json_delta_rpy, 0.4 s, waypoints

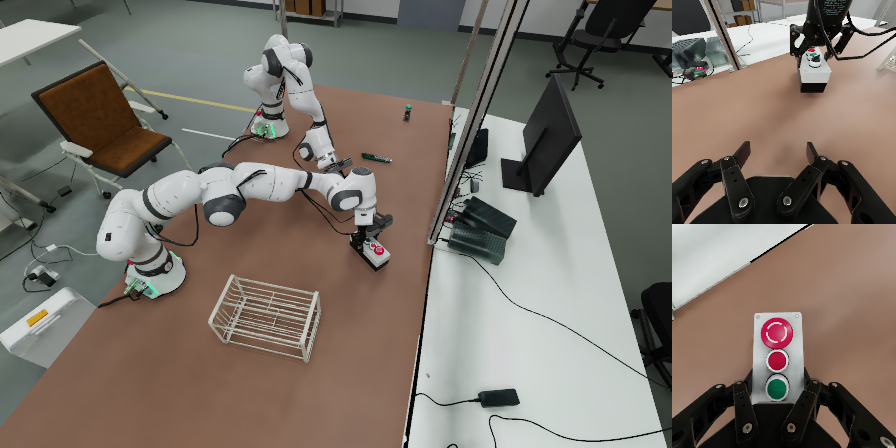R 730 -173 72, 20 -15 -97, -58 -81 1, 72. L 575 50 74, 59 -42 -70, -58 -81 0, 88. Camera 814 -944 1130, -18 61 -77, 96 30 1

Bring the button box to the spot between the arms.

{"right": {"position": {"x": -0.2, "y": 0.1, "z": -18.7}, "rotation": {"roll": 0.0, "pitch": 0.0, "yaw": 0.1}, "grip": 0.36}, "left": {"position": {"x": 0.6, "y": -0.1, "z": 0.0}, "rotation": {"roll": 0.1, "pitch": 0.0, "yaw": 0.0}}}
